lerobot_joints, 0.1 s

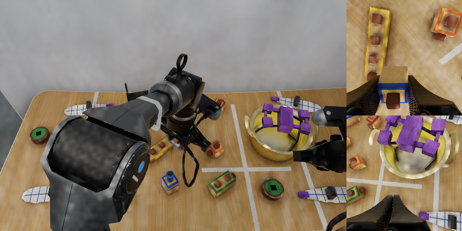R joints -49 72 -47 32 65 -63, 227 -243 153, 46 24 -86, 12 -97 -21, 2. L joints -27 96 -66 5 56 14, 311 30 77, 8 0 -100, -65 -76 -5, 31. Camera -51 43 661, 60 0 -80, 0 -100 0
{"right_j1.pos": -48.6, "right_j2.pos": 71.6, "right_j3.pos": -46.5, "right_j4.pos": 32.0, "right_j5.pos": 64.7, "right_j6.pos": -63.1, "right_grip.pos": 2, "left_j1.pos": -26.8, "left_j2.pos": 96.4, "left_j3.pos": -65.7, "left_j4.pos": 5.0, "left_j5.pos": 55.6, "left_j6.pos": 13.7, "left_grip.pos": 31}

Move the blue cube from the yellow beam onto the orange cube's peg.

{"right_j1.pos": -48.6, "right_j2.pos": 71.7, "right_j3.pos": -46.5, "right_j4.pos": 32.2, "right_j5.pos": 63.8, "right_j6.pos": -63.1, "right_grip.pos": 3, "left_j1.pos": -31.6, "left_j2.pos": 99.2, "left_j3.pos": -68.5, "left_j4.pos": 9.6, "left_j5.pos": 57.1, "left_j6.pos": 29.6, "left_grip.pos": 19}
